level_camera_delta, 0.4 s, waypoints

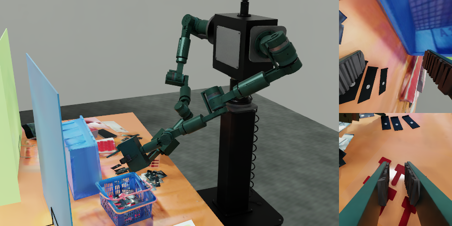R -105 886 1750, -68 66 -33, -44 0 90, 20. L -263 859 1647, -83 52 20, -47 -85 24, 80. Camera 911, 0 34 94, 100 0 0

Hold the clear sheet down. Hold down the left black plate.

R502502498500500499486 L504504500500499500500
